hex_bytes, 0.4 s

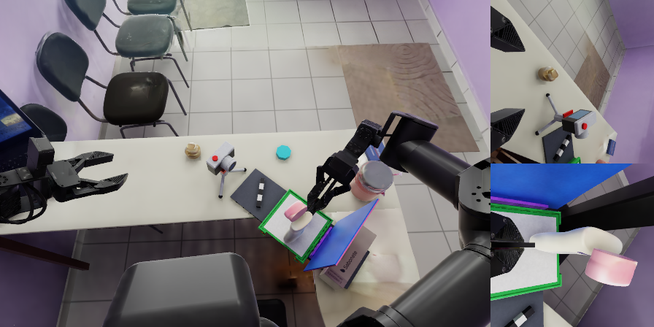R 190 789 262, -42 76 -49, -76 0 65, 6. L -335 700 339, 62 57 53, 65 0 -76, 71. Camera 919, 0 89 45, 100 0 0

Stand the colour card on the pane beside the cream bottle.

7857F58A47F87F97FEFFF8008008008008008004CD
